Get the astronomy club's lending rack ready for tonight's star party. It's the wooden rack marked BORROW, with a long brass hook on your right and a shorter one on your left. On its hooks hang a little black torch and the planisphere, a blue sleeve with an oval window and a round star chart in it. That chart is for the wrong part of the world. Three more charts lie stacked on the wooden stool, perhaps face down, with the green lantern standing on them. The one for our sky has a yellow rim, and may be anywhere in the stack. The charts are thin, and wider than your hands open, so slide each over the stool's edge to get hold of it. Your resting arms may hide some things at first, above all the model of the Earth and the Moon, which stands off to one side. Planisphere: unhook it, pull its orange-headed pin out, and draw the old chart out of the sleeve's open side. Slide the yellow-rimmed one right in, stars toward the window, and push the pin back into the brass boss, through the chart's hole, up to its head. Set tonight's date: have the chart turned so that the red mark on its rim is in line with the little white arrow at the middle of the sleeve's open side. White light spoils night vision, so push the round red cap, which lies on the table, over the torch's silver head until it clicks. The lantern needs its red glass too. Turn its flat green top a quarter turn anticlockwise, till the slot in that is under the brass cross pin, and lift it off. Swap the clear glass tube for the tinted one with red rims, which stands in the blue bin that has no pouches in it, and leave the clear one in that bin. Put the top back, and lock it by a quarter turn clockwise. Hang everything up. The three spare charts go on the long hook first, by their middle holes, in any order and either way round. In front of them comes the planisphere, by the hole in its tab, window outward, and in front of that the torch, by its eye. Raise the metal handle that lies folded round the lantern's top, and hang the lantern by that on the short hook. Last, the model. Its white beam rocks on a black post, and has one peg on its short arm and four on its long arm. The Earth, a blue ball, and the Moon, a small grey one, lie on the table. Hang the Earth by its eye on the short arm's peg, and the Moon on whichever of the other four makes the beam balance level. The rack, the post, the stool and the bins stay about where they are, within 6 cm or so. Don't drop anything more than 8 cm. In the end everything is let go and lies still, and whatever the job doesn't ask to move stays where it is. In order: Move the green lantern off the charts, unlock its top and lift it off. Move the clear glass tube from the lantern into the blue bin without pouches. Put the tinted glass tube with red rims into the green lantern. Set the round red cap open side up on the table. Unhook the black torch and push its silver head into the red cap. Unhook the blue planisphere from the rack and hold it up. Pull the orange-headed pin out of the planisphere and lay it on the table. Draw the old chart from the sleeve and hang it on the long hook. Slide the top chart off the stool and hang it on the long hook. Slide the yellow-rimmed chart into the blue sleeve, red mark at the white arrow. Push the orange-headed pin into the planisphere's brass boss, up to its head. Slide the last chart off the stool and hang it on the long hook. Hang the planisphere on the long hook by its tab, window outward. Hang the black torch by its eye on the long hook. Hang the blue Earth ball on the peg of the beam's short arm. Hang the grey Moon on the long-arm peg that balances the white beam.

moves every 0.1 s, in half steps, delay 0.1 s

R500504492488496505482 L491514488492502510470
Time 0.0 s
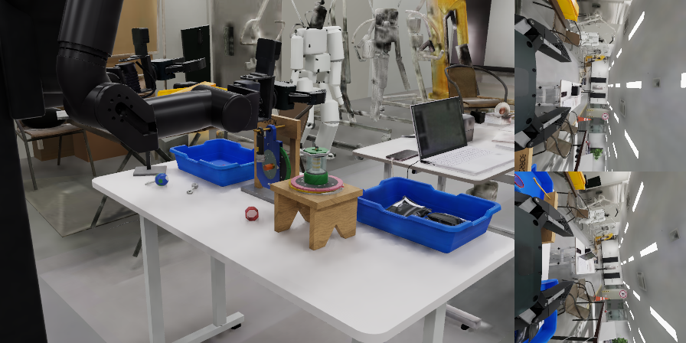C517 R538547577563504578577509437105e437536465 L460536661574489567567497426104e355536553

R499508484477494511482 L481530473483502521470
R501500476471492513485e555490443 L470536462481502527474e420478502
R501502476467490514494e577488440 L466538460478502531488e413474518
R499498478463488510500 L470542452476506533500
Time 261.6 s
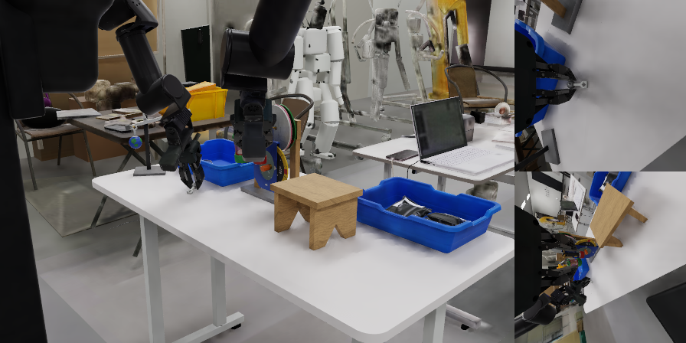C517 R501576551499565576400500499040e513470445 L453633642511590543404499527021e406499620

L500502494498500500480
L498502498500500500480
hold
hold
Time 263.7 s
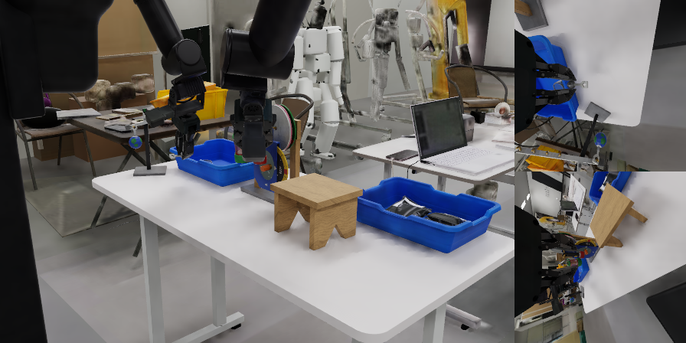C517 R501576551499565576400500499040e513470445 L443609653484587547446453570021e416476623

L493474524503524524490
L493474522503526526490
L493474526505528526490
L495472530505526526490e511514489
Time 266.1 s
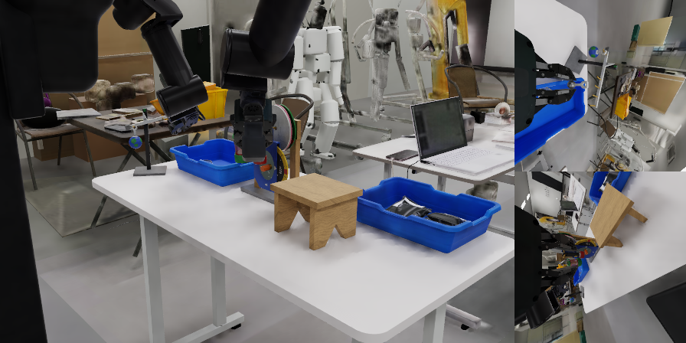C517 R501576551499565576400500499040e513470445 L438593670479548585589474537021e424498605

L502496504502528530490
L504492508503528528490
L502494508503528528490
L503494516503518518490
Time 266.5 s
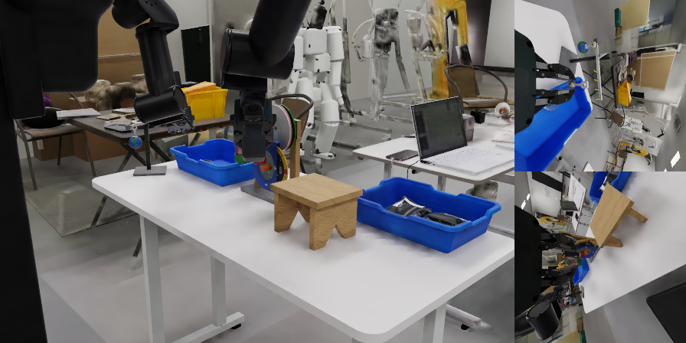C517 R501576551499565576400500499040e513470445 L438592670487544589598493518021e423498606

L497498522502506508490
L503496520
L503494520
L501496520502502500490
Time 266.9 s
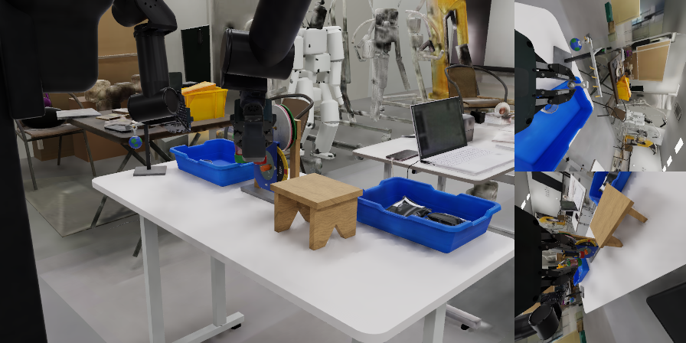C517 R501576551499565576400500499040e513470445 L438593673489543590599500513021e422497607

L501496522502504502490
L501496520
L503496514
L504494508
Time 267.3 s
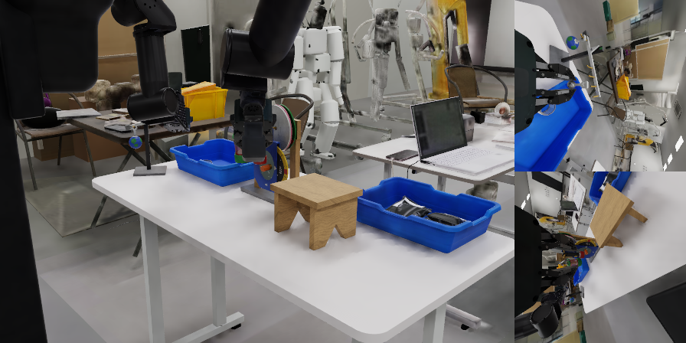C517 R501576551499565576400500499040e513470445 L437593675489542590599501511021e422497608

L504496504
L502496504
L502496504
L504496504
L502498502
hold
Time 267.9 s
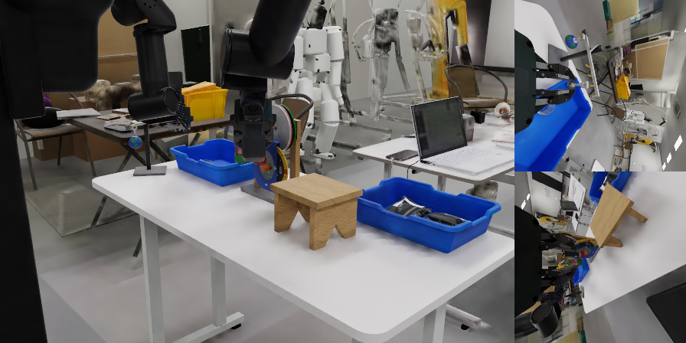C517 R501576551499565576400500499040e513470445 L438592676490542590599500511021e422497608

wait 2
L501498510
L501498520496500500490
L499498524
L497498522
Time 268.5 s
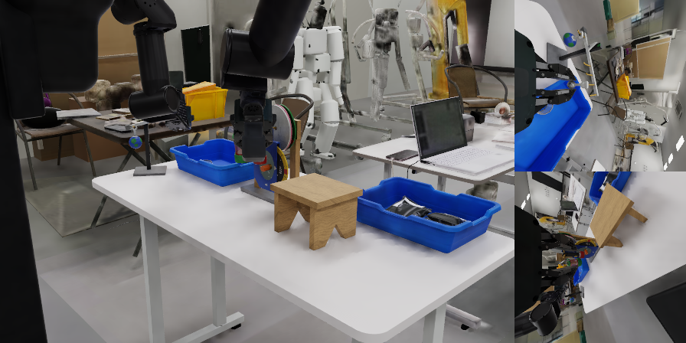C517 R501576551499565576400500499040e513470445 L438592678490543590599500511021e422496609

L497504518
L497506520
L497508518
L497510518
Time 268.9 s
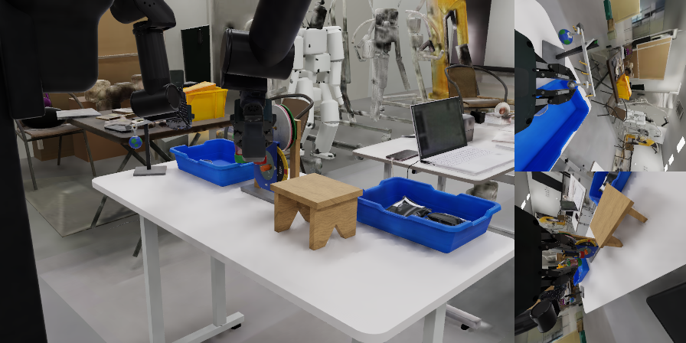C517 R501576551499565576400500499040e513470445 L438593682490544589599500511021e421496610

L497516514
L498522508
L498526500
L500524496e486528491
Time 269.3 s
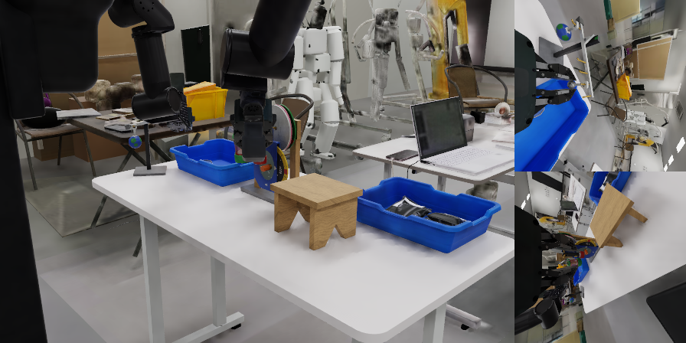C517 R501576551499565576400500499040e513470445 L438595685490543590599500511021e419499610

L500522496e486526493
L494518496
L496516496
L496518496
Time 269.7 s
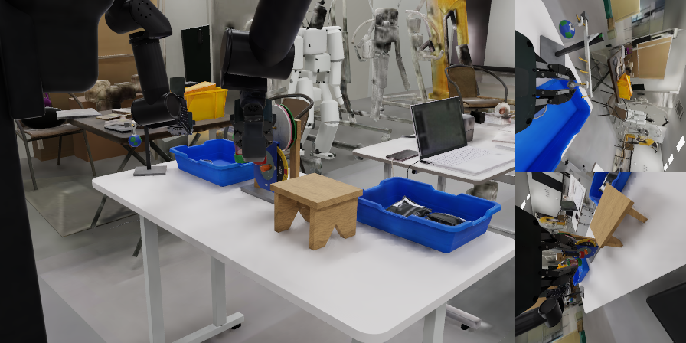C517 R501576551499565576400500499040e513470445 L438598685490543590599500511021e417502608

L498520494
L500514494
L500508494
L500504494
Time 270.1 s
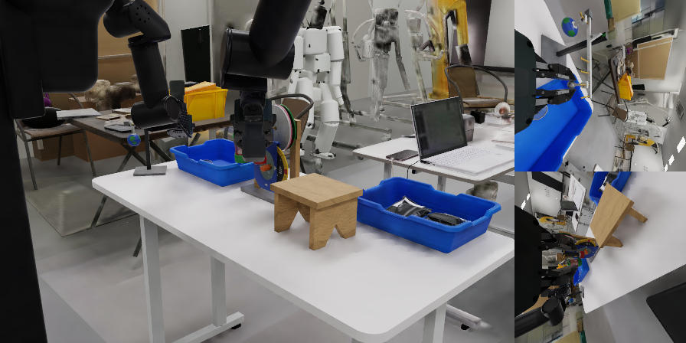C517 R501576551499565576400500499040e513470445 L438601686490543590599500511021e417505607

L500504494
L500504494
L500504496
L500502496
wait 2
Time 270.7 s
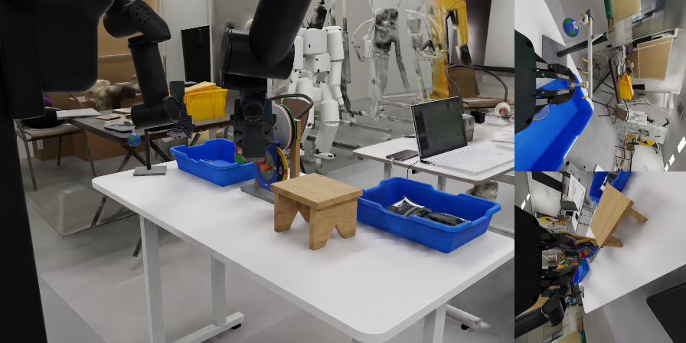C517 R501576551499565576400500499040e513470445 L438601685490544589599501511021e417505607

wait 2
L500500502500500500522
L500500502500500500522
L500500502500500500519
L500500502500500500508
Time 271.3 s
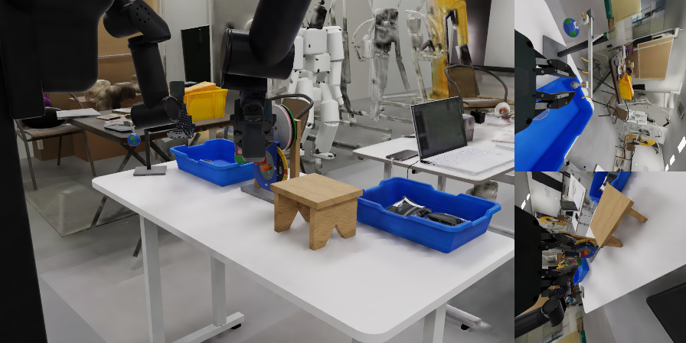C517 R501576551499565576400500499040e513470445 L438601685490544589599501511037e417505607

hold
hold
hold
hold
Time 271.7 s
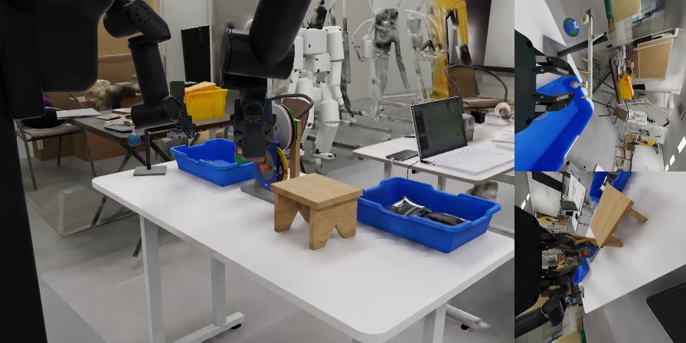C517 R501576551499565576400500499040e513470445 L438601685490544589599500511041e417505607

L501490482
L504484466
L508484462
L507490476
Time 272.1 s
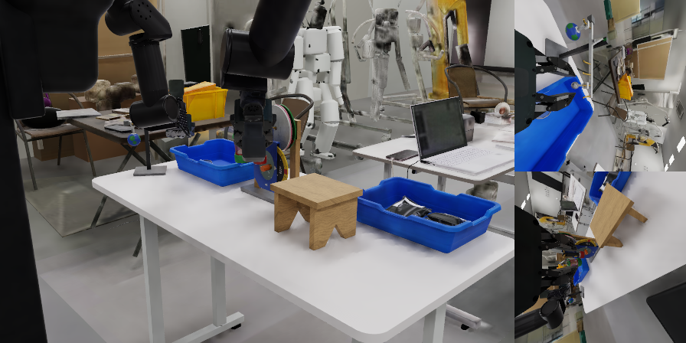C517 R501576551499565576400500499040e513470445 L438599681490543590599501511041e418503607

L503492482
L503492480
L505492480
L505492482
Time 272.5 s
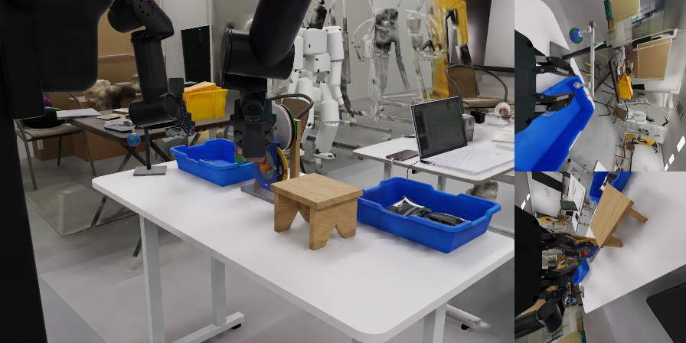C517 R501576551499565576400500499040e513470445 L438598677490543589599501511041e420501607

L503492484
L503494484
L503494484
L503494488
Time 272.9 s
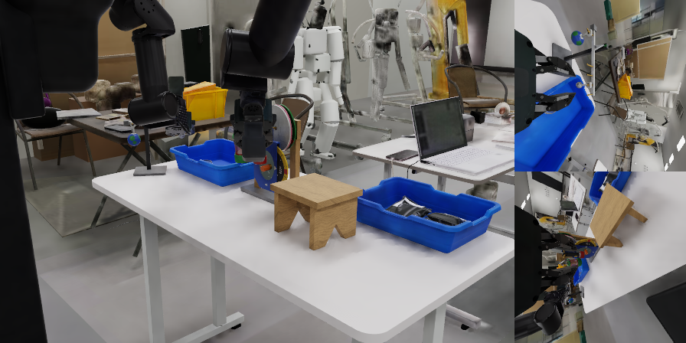C517 R501576551499565576400500499040e513470445 L439596674490543589599501511041e421500607

L502496492
hold
hold
hold
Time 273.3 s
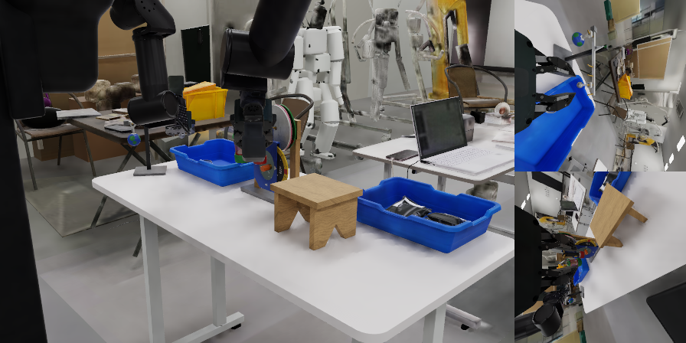C517 R501576551499565576400500499040e513470445 L439596673490544589599501511041e421499607

hold
hold
hold
hold
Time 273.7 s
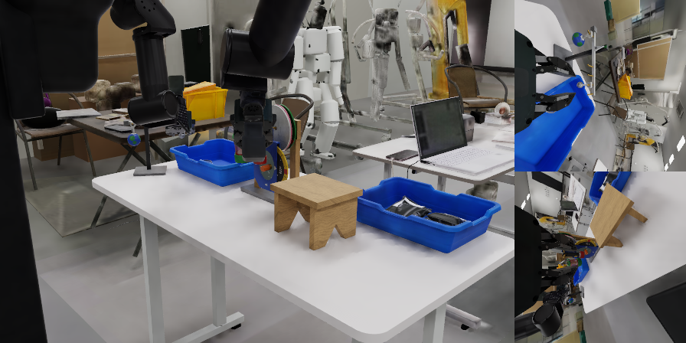C517 R501576551499565576400500499040e513470445 L439595673490544589599501511041e421499607

hold
hold
hold
hold
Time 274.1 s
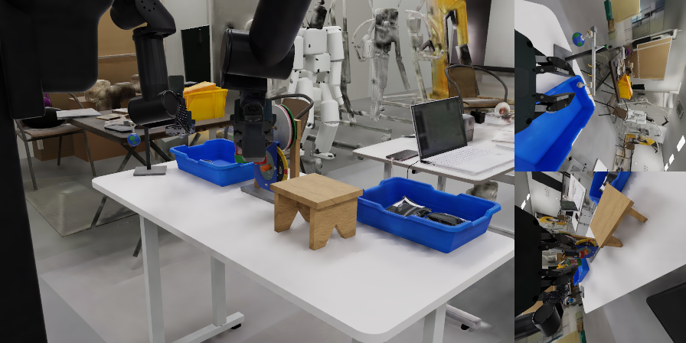C517 R501576551499565576400500499040e513470445 L439595673490544589599501511041e421499607

hold
hold
hold
hold
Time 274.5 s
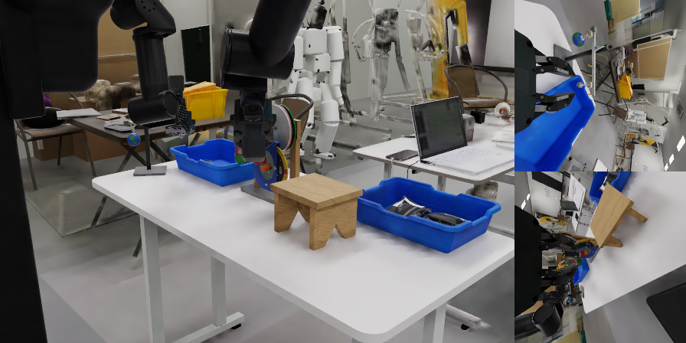C517 R501576551499565576400500499040e513470445 L439595673490544589599501511041e421499607

done
